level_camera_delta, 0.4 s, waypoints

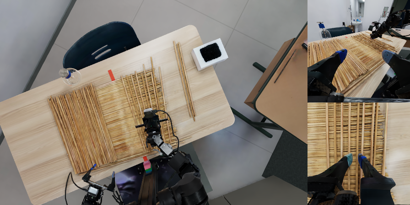R -19 1311 0, -14 77 62, 97 -1 24, 12. L -238 1221 -277, 36 -3 93, 93 -3 -36, 91. Camera 1356, 0 100 4, 100 0 0

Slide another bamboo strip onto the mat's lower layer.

R502521495499500500499
